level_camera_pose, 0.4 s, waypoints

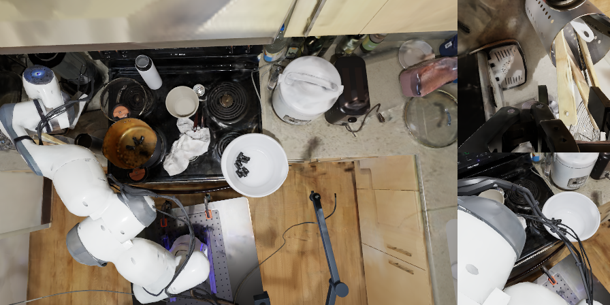R -673 985 243, -44 88 -17, -16 -27 -95, 41. Camera 1250, 0 99 12, 100 0 0
R332746311456588483484473405041

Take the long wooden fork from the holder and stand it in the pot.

R317747310449581471504469405041
